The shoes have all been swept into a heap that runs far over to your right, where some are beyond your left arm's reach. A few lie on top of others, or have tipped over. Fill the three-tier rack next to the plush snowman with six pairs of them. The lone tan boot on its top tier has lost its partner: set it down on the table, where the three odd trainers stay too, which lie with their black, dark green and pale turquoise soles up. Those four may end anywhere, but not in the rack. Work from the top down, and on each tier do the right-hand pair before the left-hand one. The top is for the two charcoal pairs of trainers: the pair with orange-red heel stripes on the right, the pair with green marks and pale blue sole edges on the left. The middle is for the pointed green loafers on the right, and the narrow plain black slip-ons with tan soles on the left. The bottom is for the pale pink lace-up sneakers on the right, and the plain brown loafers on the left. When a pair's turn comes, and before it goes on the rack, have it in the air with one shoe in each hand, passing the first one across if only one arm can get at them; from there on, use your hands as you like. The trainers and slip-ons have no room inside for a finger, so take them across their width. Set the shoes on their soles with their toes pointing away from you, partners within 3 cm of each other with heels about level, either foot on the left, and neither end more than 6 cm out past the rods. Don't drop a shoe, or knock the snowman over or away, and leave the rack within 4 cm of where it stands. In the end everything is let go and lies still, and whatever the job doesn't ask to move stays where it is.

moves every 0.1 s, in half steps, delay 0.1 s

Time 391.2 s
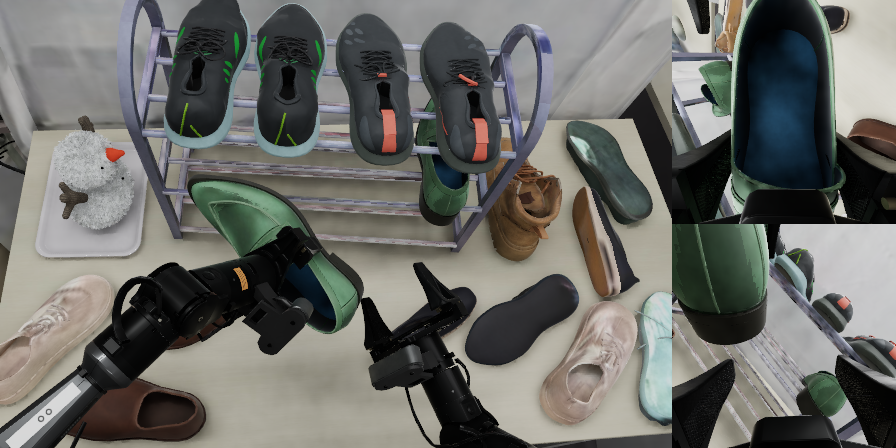C563 R534691323453491588560424524099 L502680325550569552442571460084

R470492463517480489500 L502494504
R471490465515482490500 L503496501
R469490464513480491500
R475492472512484492500
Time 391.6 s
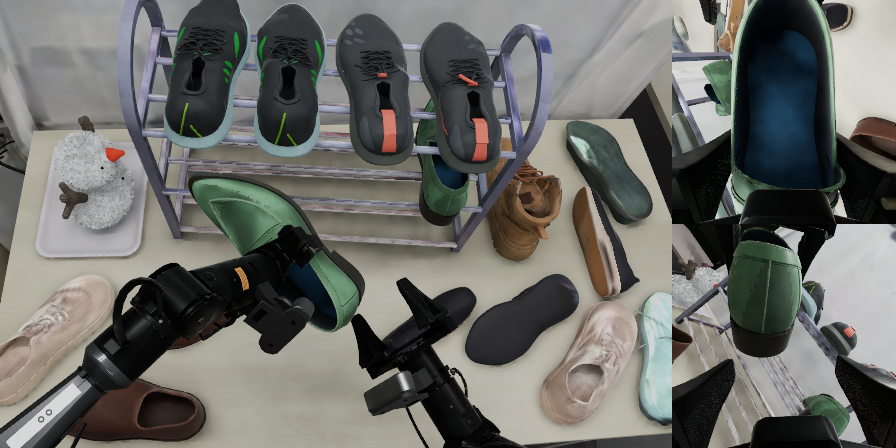C563 R529690317443487581553418523099 L502679325550568553443572461084

R479492477509488495500
R481496480507488496500
R485496483507490496500
R487494484505492497500
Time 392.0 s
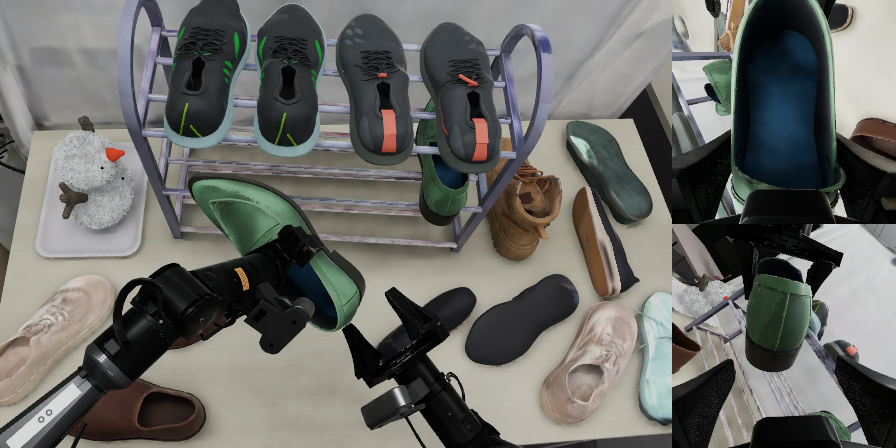C563 R525689314437485576548415523099 L502679325550568553443572461084

R487494484506492499500
R487494484506492499500
R489496488505494497500
R491498491504494498500
